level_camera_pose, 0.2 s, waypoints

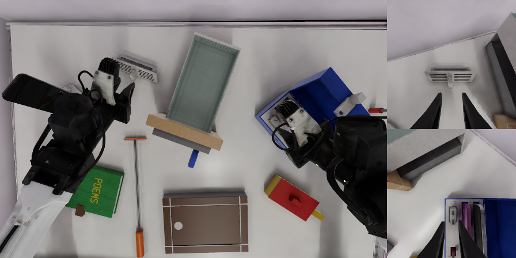R 211 498 -38, -32 87 37, 76 0 66, 25. L -188 519 69, 25 67 70, 94 1 -35, 35. Camera 599, -2 100 -8, 100 2 0
R553625241468587537576500566025 L453630267525567570594501465035

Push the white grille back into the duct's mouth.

R553624241468587537576500565024 L453630268525567570594501465034
